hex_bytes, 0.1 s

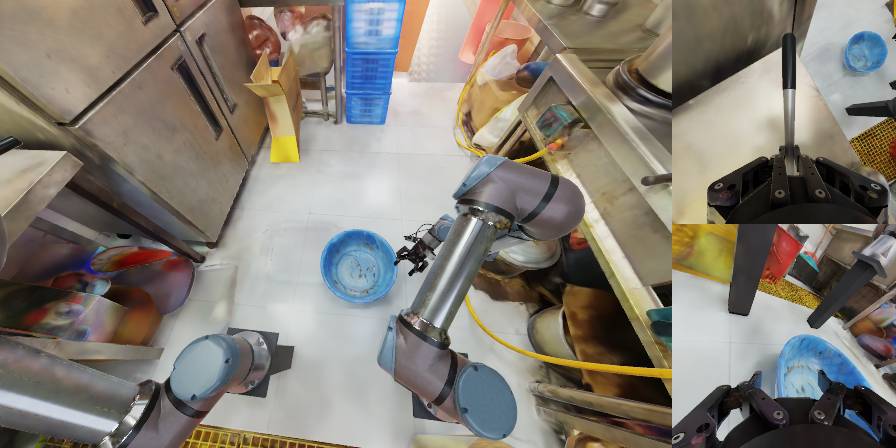R 273 1011 323, -61 63 -49, -79 -47 38, 88. L -934 338 307, 0 100 0, 81 0 -58, 18. Camera 1208, -3 87 50, 100 4 0

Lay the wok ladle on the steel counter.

8008008008008008000007F980080E800800800FF9
